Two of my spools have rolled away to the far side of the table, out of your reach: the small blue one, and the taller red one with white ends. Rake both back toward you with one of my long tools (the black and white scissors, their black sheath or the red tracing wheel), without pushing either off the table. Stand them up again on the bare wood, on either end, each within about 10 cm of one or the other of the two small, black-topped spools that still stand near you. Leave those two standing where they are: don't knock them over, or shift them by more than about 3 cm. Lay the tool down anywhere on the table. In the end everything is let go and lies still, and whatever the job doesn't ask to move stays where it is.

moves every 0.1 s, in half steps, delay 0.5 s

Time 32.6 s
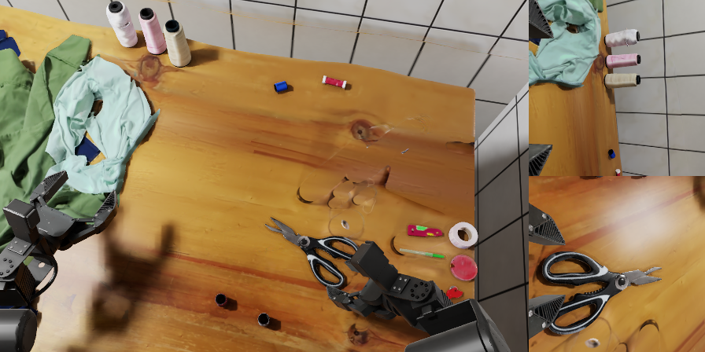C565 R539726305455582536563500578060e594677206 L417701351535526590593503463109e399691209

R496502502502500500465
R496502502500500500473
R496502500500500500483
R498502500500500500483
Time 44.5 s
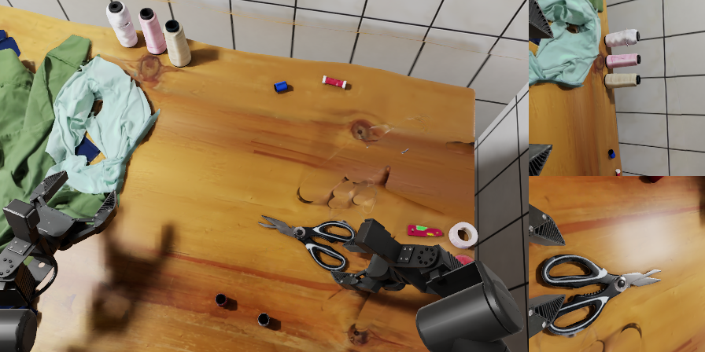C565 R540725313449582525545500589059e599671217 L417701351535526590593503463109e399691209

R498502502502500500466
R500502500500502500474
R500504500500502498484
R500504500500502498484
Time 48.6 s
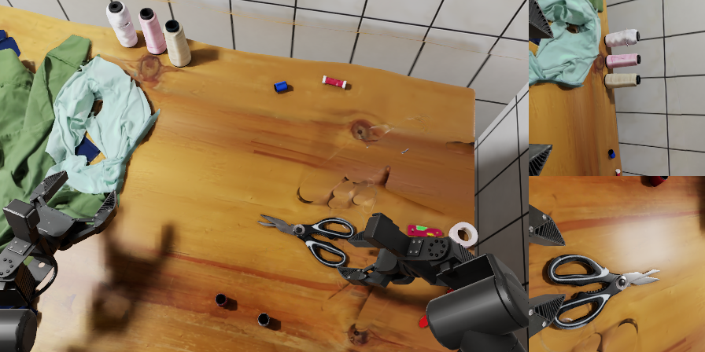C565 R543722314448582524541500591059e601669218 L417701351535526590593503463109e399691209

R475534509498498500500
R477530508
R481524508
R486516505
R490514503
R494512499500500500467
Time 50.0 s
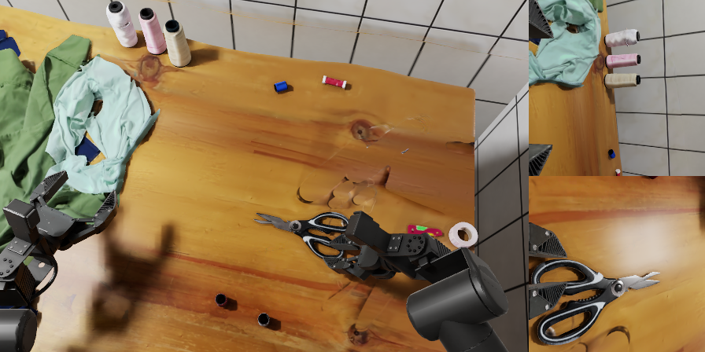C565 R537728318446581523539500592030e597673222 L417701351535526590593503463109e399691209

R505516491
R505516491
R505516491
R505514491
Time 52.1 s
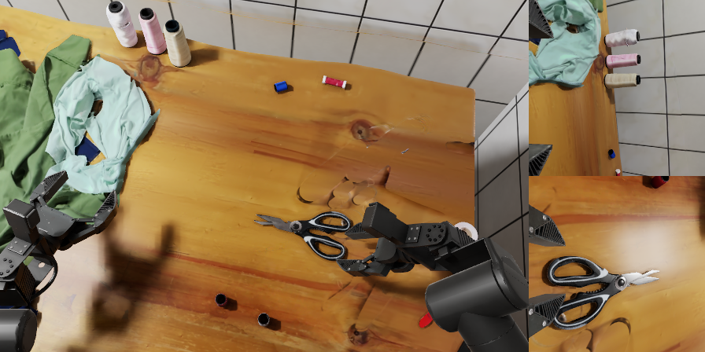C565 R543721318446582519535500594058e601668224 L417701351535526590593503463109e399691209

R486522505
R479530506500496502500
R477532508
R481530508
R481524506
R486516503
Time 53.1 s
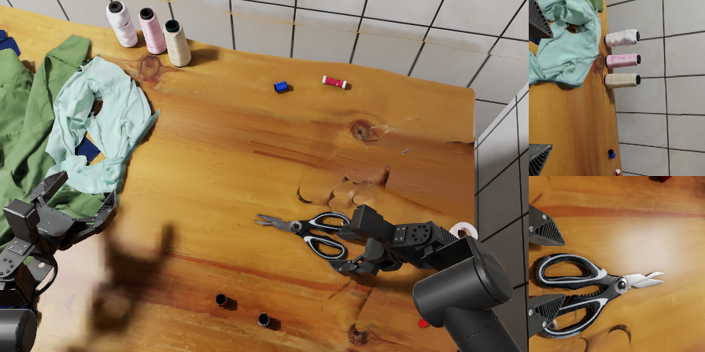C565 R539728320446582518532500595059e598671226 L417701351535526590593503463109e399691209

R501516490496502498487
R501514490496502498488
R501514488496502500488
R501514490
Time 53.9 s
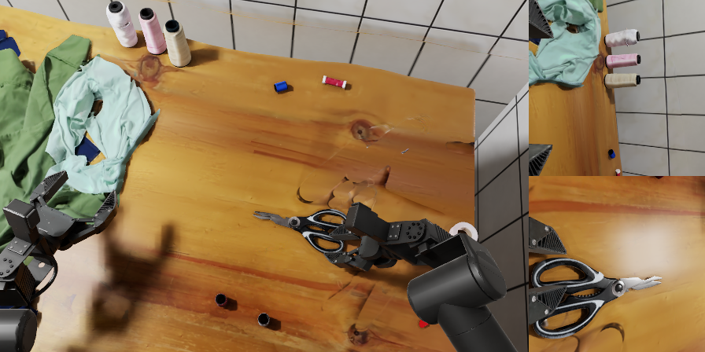C565 R537728322446582519532499595039e597672227 L417701351535526590593503463109e399691209

R501514490
R501514490
R501514490
R501514490
R501514490
R501514490
R501514490496500498522
R501514490496500498522
R501514490496500500518
R504510496498502500507
R504508496
hold
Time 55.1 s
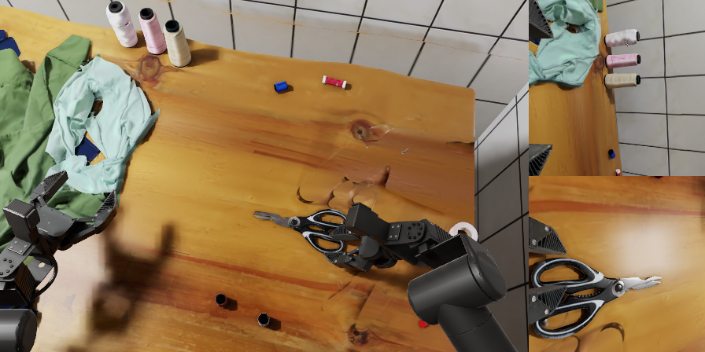C565 R537728322446582519532499595040e597672227 L417701351535526590593503463109e399691209

R498496502
hold
hold
hold
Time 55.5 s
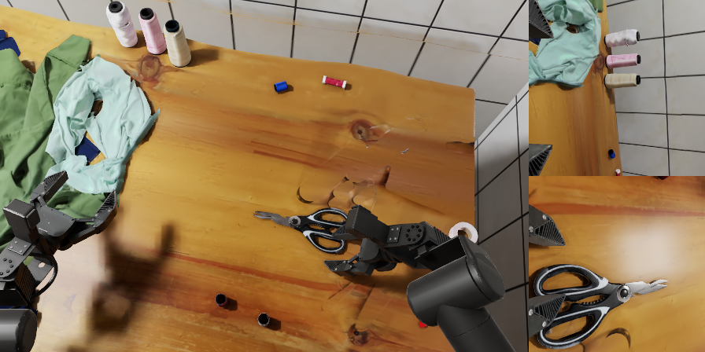C565 R537730320446582518532501595059e597672226 L417701351535526590593503463109e399691209

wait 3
R506488499
R512476499
R521466504502498498500
R525464508502496498500
R523468512500496500500
R521476512500496500500
R515488509
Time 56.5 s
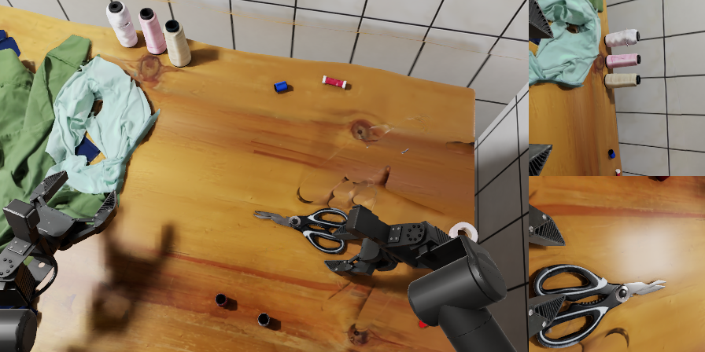C565 R538729320445582518532501595059e598672226 L417701351535526590593503463109e399691209

R509494505
hold
hold
hold
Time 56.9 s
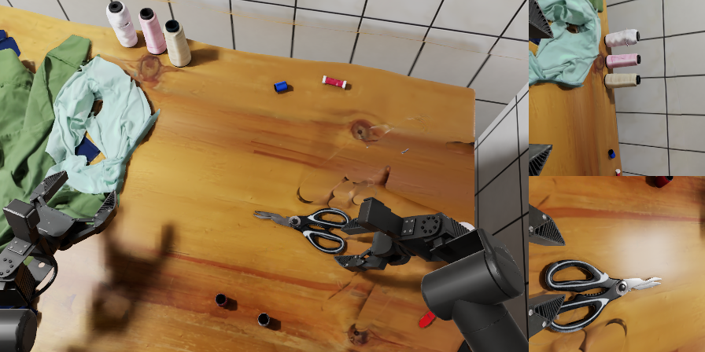C565 R542723321445582516529501596059e600669227 L417701351535526590593503463109e399691209

hold
R492510503
R484522506
R475532507
R472534505
R474530505
R478526504
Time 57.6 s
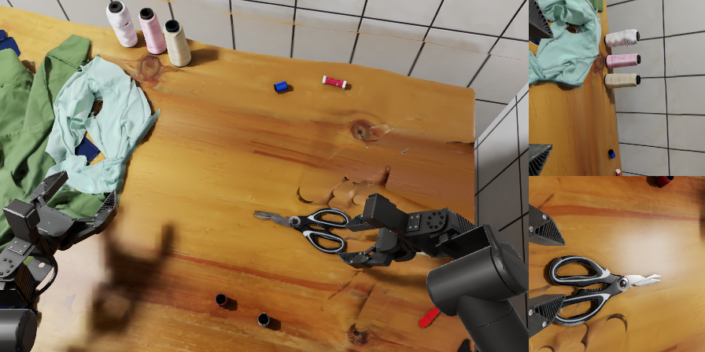C565 R543722322445582516529500596059e600668228 L417701351535526590593503463109e399691209

R484520504
R488514501
R492514497498498500466
R495514494498498500466
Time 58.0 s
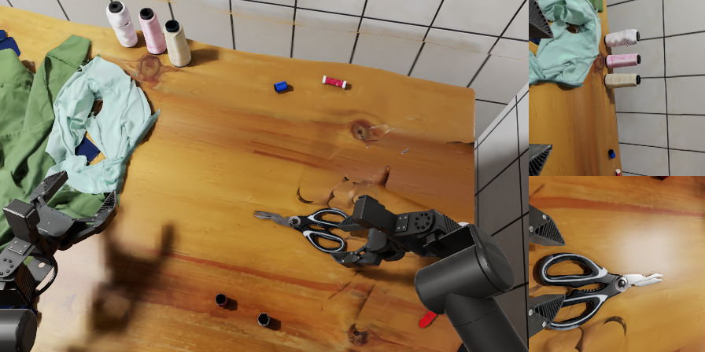C565 R540726323446582516529500596059e598670229 L417701351535526590593503463109e399691209

R497512490496500500473
R501518490496502498489
R503516490
R503516492
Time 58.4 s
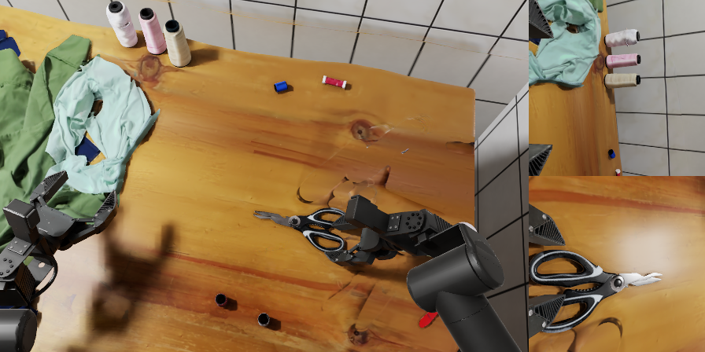C565 R537729325445582517528499596056e596672231 L417701351535526590593503463109e399691209

R501516492
R501516492
R503516492
R503516492
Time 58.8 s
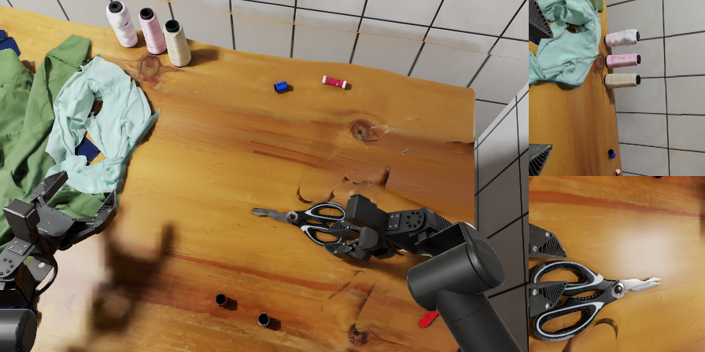C565 R536728325444581516527499596028e596672231 L417701351535526590593503463109e399691209

R501516492
R501516492
R503516492
R503516492
R501516492
R501516492
R503516492
R501508494
R502500496
R499494508498498498504
R496490522500496500505
R494492539500494500511
R492500545500494500509
R492502539500494500511
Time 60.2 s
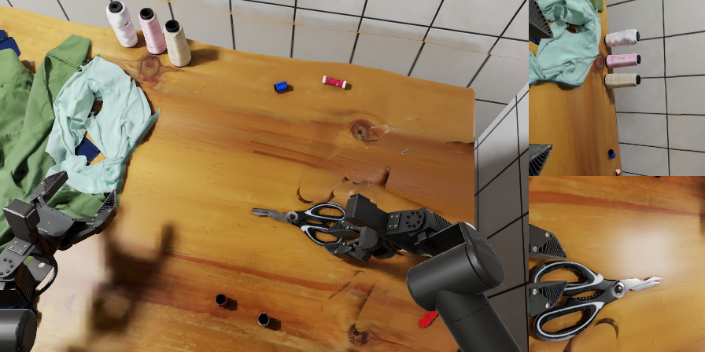C565 R537728325445582516528500596027e596672232 L417701351535526590593503463109e399691209

R493504529500496500507
R496504517
R496502504
hold
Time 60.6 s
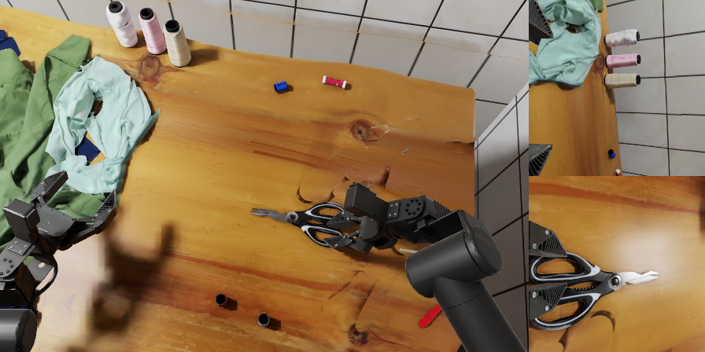C565 R536727330444582514525501597034e594672236 L417701351535526590593503463109e399691209

R496502498
R496502498
hold
hold
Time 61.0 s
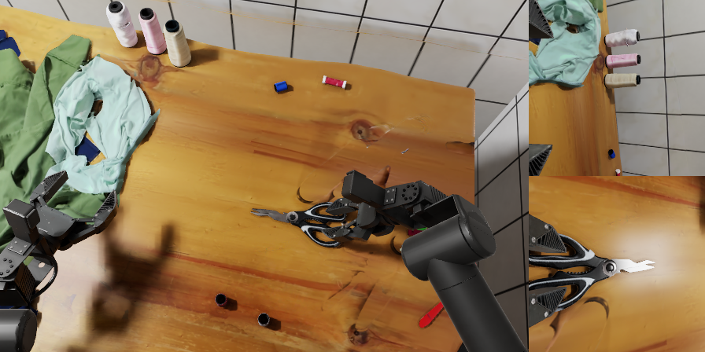C565 R536727335444582513523501597042e591672241 L417701351535526590593503463109e399691209

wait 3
R498504502
R496508504
R498512504
R498514504
R500512504
R500512502
R502508500
R502504500
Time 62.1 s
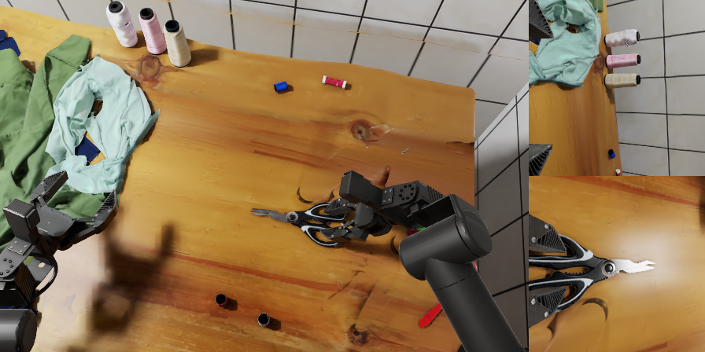C565 R535728335444582513523501597043e591672242 L417701351535526590593503463109e399691209

R500504500500500500506
R500504500500500500506
R500504500500500500510
R500504500500500498507
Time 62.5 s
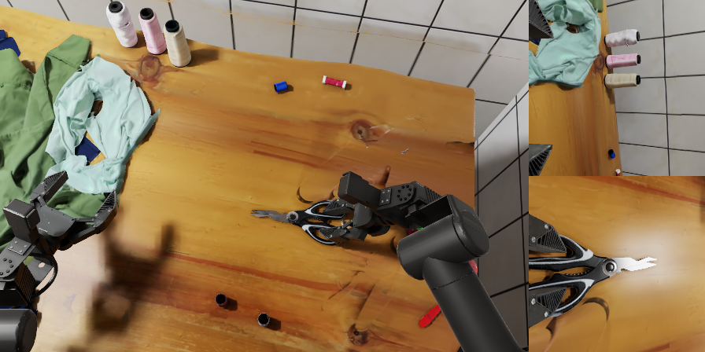C565 R535730335444582513523501597043e590673242 L417701351535526590593503463109e399691209

R500504500500500498508
R498502500500500500505
hold
hold
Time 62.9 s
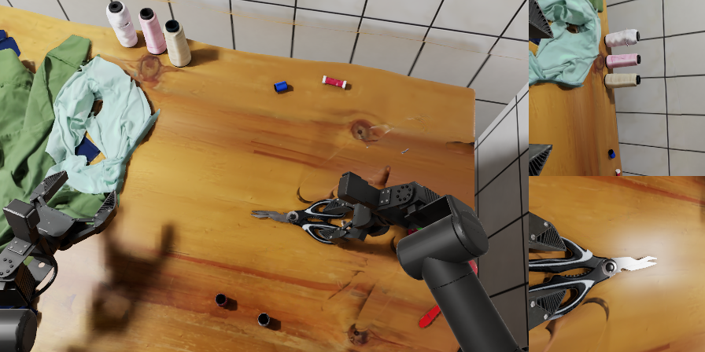C565 R534730335444582513523501597048e590673242 L417701351535526590593503463109e399691209

hold
hold
hold
hold
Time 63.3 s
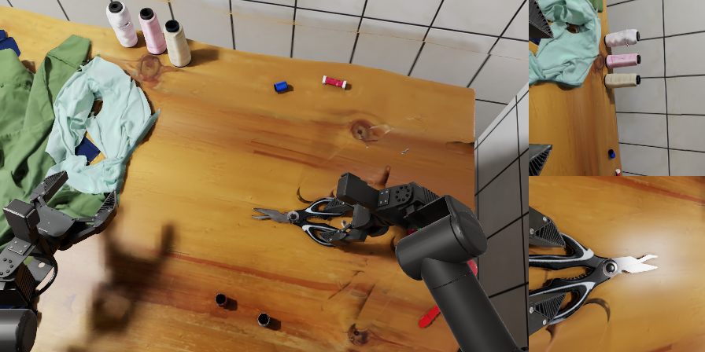C565 R534731335445582513523500597056e590673242 L417701351535526590593503463109e399691209

R500500500
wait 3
R500492500
R500484500
R507476505500494500500
R516472515500488500500
R527478529500478500500
R534488539500472500500
R532492539500474498500
R528494535500478498500
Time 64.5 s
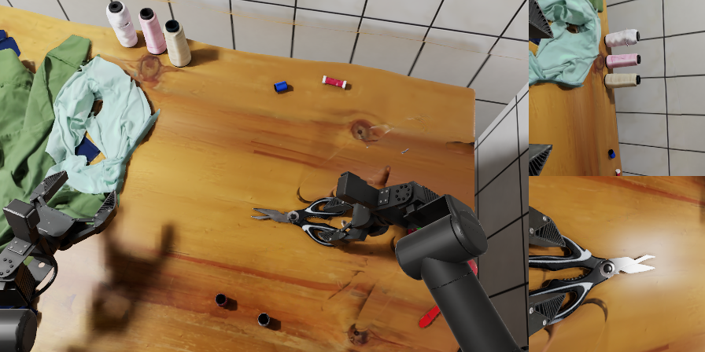C565 R534729335444582512522501598056e590672243 L417701351535526590593503463109e399691209

R514494521502488500500
R507498509
hold
hold
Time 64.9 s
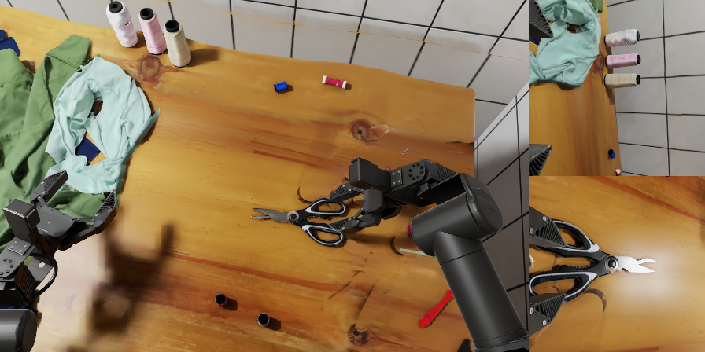C565 R539726340442582503506501600056e588668250 L417701351535526590593503463109e399691209

hold
hold
R498506498
R496512498498502498500
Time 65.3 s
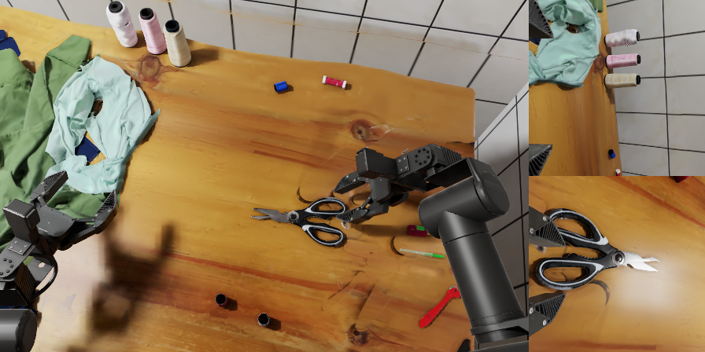C565 R541725344442582499498500600056e586665256 L417701351535526590593503463109e399691209

R492518497
R488522497500502500500
R488522497
R487520495
R488516497
R492516497
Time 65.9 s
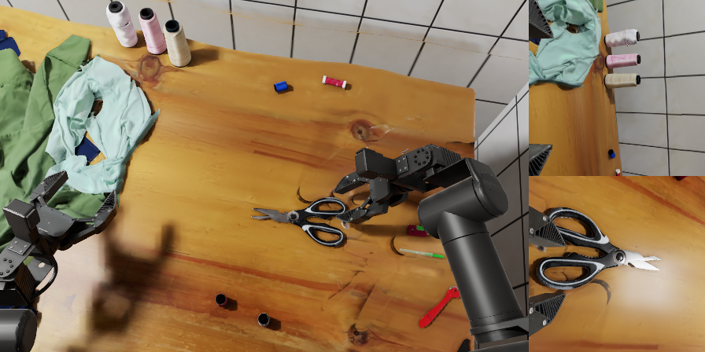C565 R541726344443582499499500600056e585666256 L417701351535526590593503463109e399691209

R494510497
R498506496
hold
hold
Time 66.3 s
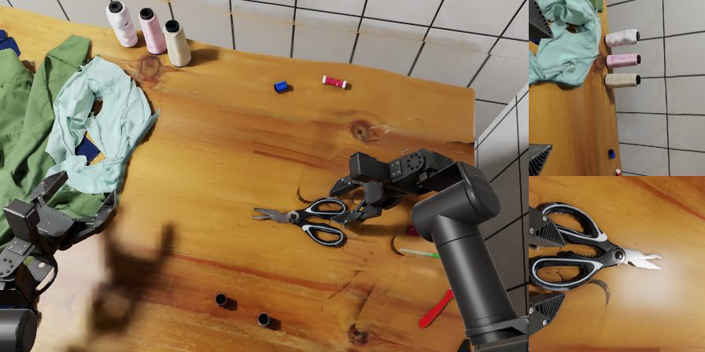C565 R539729344443582500500500600056e584667256 L417701351535526590593503463109e399691209

hold
R498502498498500500469
R498502500498500500469
R500500500500500500476
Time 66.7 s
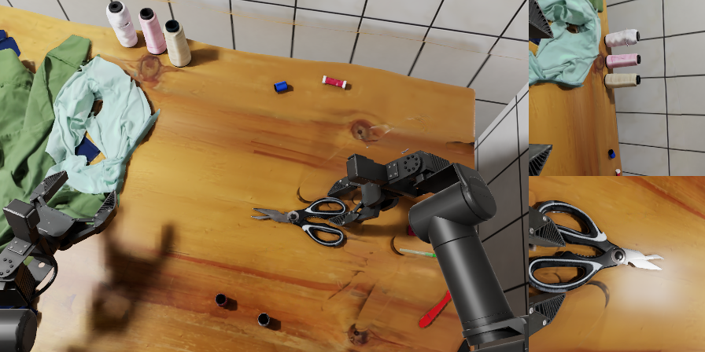C565 R538730344443582500500500600056e584668256 L417701351535526590593503463109e399691209

R500500500500500500486
R500500500500500500486
R500500500500500500486
hold
hold
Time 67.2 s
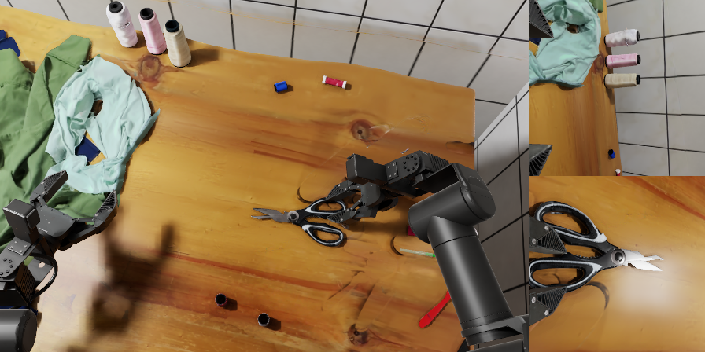C565 R538731344442582499500501600040e584668256 L417701351535526590593503463109e399691209

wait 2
R500484500
R500470500
R499446514507496493490
R501430528513492487490
R499418546522484478490
R498420559527480469490
R495418569530474463490
R489418573532472461490
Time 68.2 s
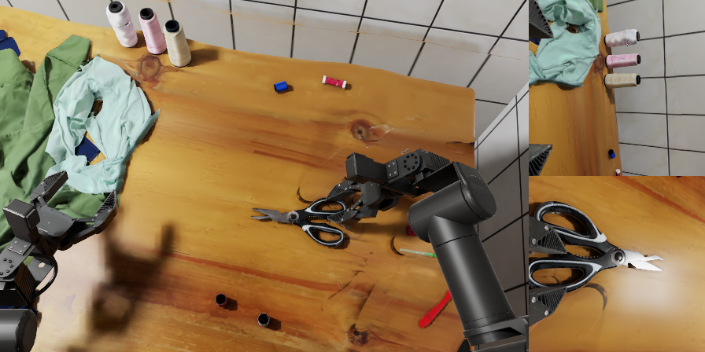C565 R538728343444583499499501600040e584667257 L417701351535526590593503463109e399691209

R492420575534472460490
R493426573534472460490e484442542
R493432573532472461490e484442538
R497434573532472461490
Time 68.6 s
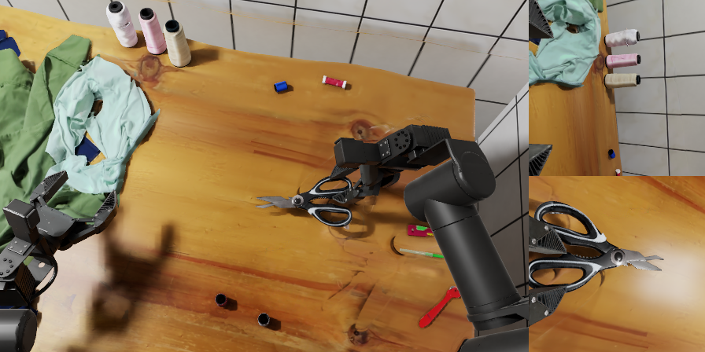C565 R539716350456590505490490599040e585662261 L417701351535526590593503463109e399691209

R495440573532472461490
R495446573534474460490
R493452571532474461490
R493458569532472459490
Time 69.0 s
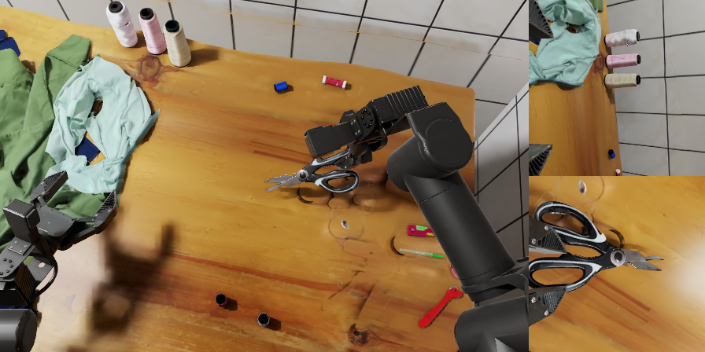C565 R538701366484596522463473589040e581651270 L417701351535526590593503463109e399691209

R493464571532472459490
R493472569532472461490
R495478569530474461490
R495484567530474459490
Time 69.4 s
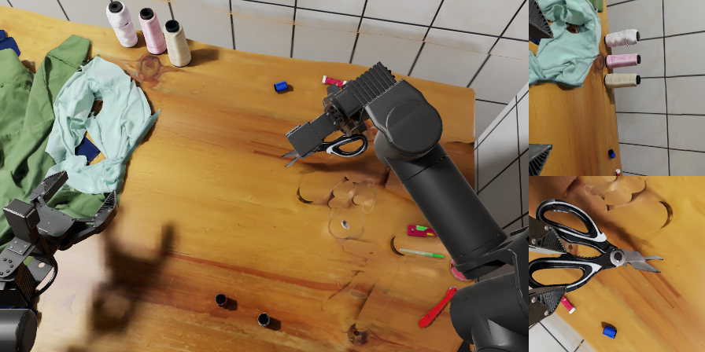C565 R539691381505590543439469573040e576643276 L417701351535526590593503463109e399691209

R493488567530474459490
R494492565530474461490
R496496563528476463490
R498498559527478465490
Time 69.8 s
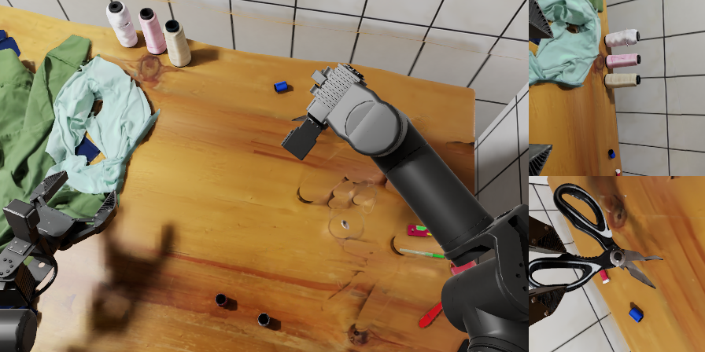C565 R538685394517576563420474554040e572638279 L417701351535526590593503463109e399691209

R495500551523480470490
R497502547521482472490
R498504536518486478490
R499508526512490483490
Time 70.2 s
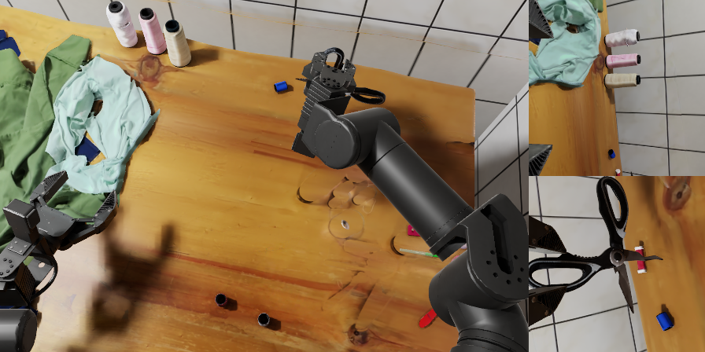C565 R537682409523551583405491531040e566638282 L417701351535526590593503463109e399691209

R497504514507496491490
R498500504
hold
hold
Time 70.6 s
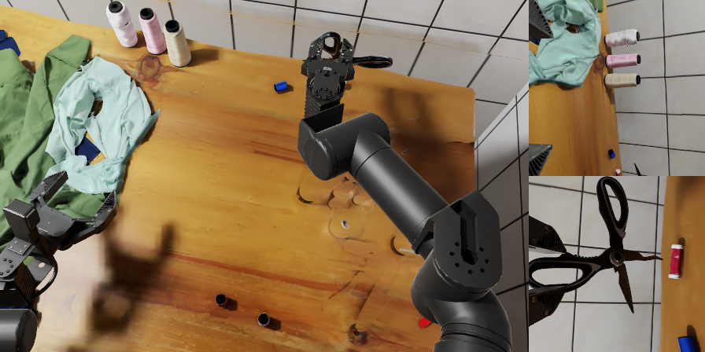C565 R537682420519531593402508517040e561640283 L417701351535526590593503463109e399691209

hold
R492496479500498498490 L524498502500510500488
R488496457 L547494503500518500488
R481492432500494496490 L575488508500530500469
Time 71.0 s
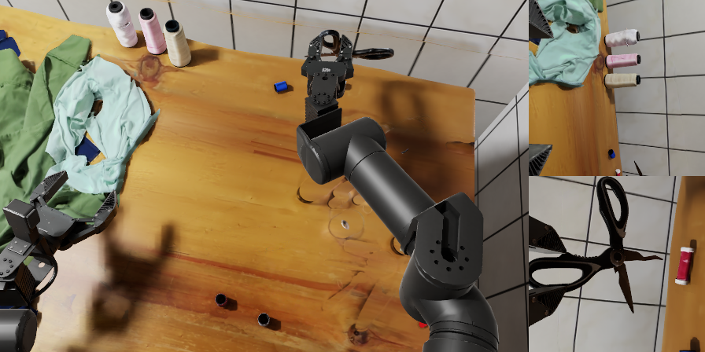C565 R537683422518526595402513515040e557641284 L417701351535526590593503463109e399691209

R475488416500494496490 L594486511500538498474
R472488406500492496490 L604486514500540498460
R468488403500492496490 L608484513500542500470
R472490400499492494490 L612482513500544500460
R470488399501492494490 L610482513500542500471
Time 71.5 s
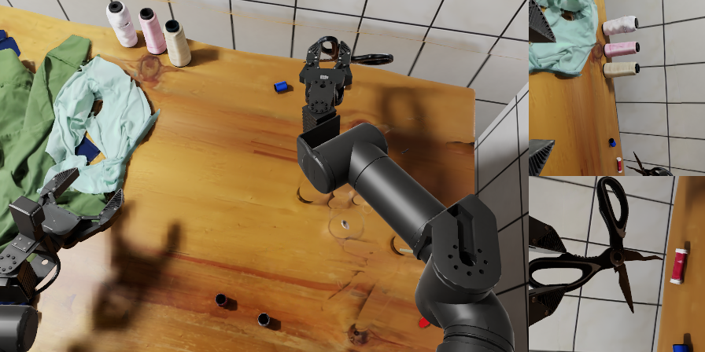C565 R535683416518526595402514515040e564641282 L424701351543526586589503455099e397691212

R472488398501494494490 L608484513500538498468
R470490399500494496490 L606484513500536498480
R468490401500492496490 L604486514500534500482
R470490401499492494490e531510471 L604486514502530500490
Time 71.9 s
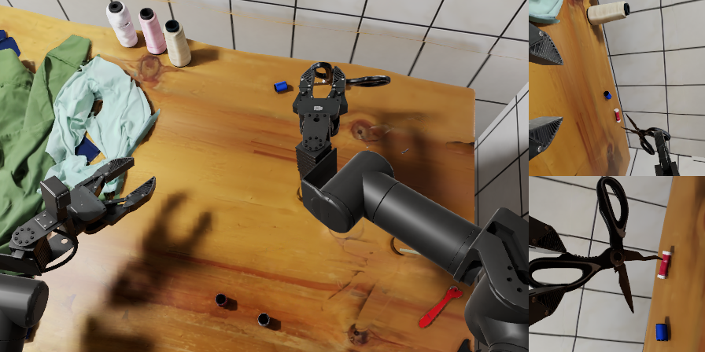C565 R530681398515526595402517511040e579639275 L444698353566526570572502431056e392690224

R472492402499494494490e527512473 L604486512502528500490
R472492404500494496490 L605488509500530498494
R476492422500494498490 L602488512500530498494
R482496438498494498490 L600490514500528500500
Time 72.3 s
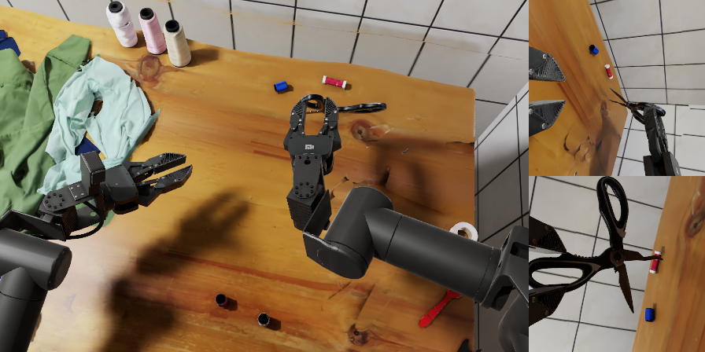C565 R525679377513525596403521508040e588639270 L466696355583526549551500414022e392688241

R491498467 L590494511502524500491
R495500488 L581496510502520500494
L563508508500514500500
L551510507500510500500
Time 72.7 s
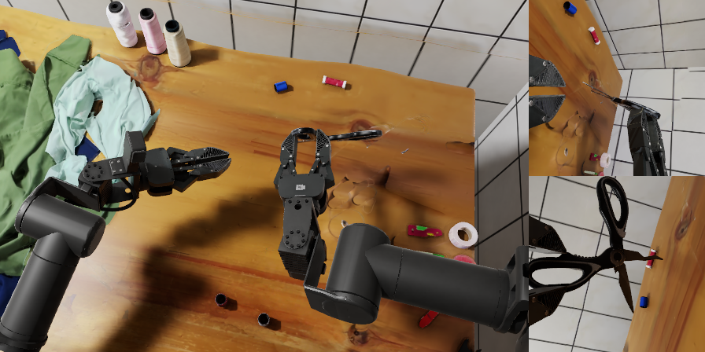C565 R520677358510525596403525504040e592640265 L486695356592526531532500405011e400687256

L535514505500508500500
L526510503
L512506503
L506500501e497494506
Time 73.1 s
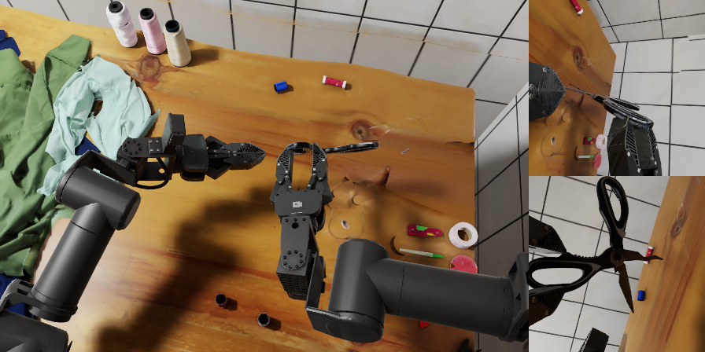C565 R518677352508525596403525502040e594640264 L501694358595526517518500402000e409684268

Le495494507
hold
hold
hold
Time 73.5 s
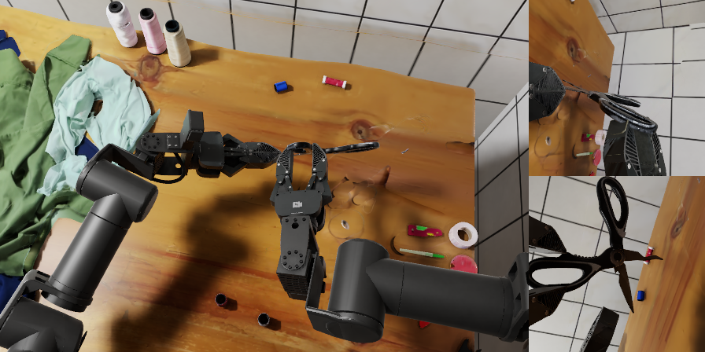C565 R518677352509525596403525502040e594640264 L510697359596525512512500401000e415683272

L504506504
L511512505
L517520506
L519522508
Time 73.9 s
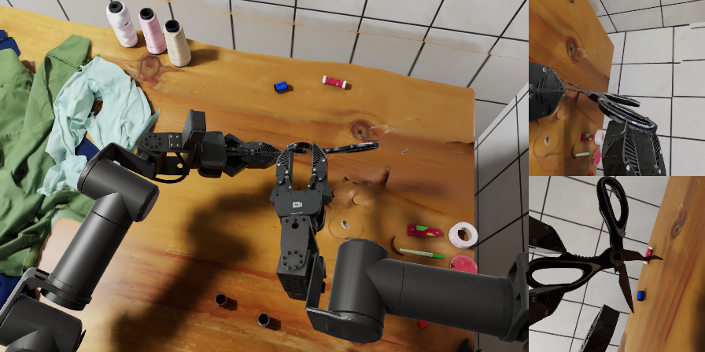C565 R518677352508525596403525502040e594640264 L510697359596525512512500401000e414682273

L519522508
L519520508e510488515
L521522508e510486517
L521526508
L525522508
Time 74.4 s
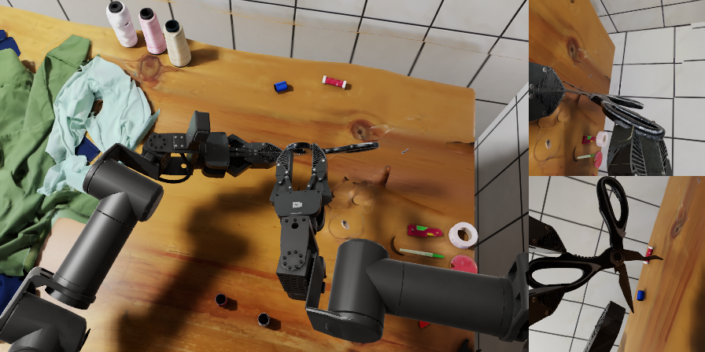C565 R518677352508525596403525502040e594640264 L512699360596525512512500401000e416682273

L529520509
L529516509
L527512507
L525508506e512484517
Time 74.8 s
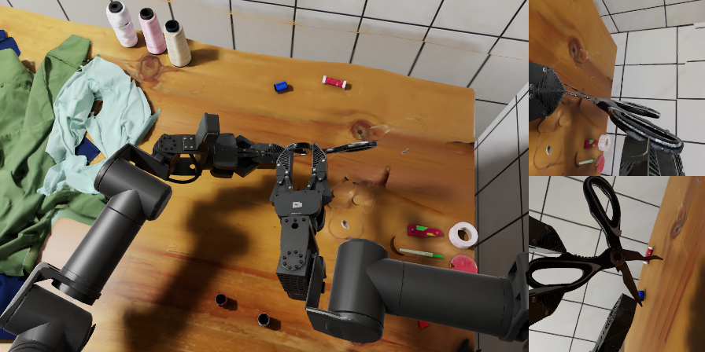C565 R518677352509526596403525502040e594640264 L516704362596525512512500401000e419680276

L522506504e508482517
L514508503
L512506501
L508502501
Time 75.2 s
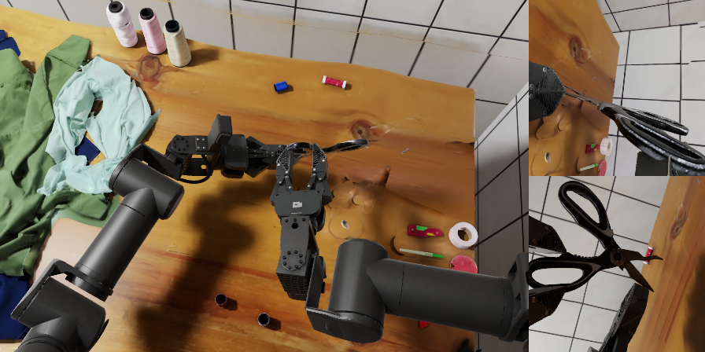C565 R518677352509525596403525502040e594640264 L521707364596525512512500401000e424679278

L504498500
hold
hold
hold
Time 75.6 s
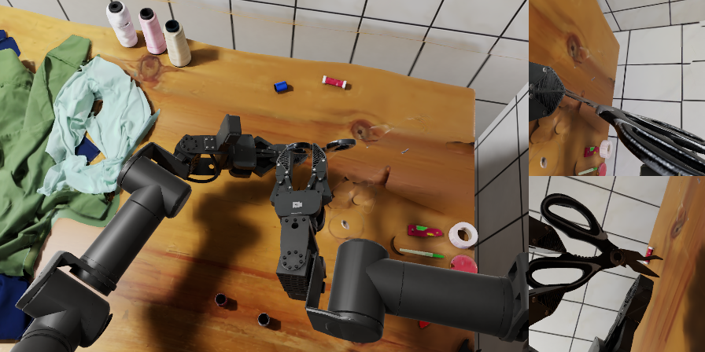C565 R518677352509525596403525502040e594640264 L524709365596525512512500401000e426677281

hold
L502502500
L504502500
L504502500
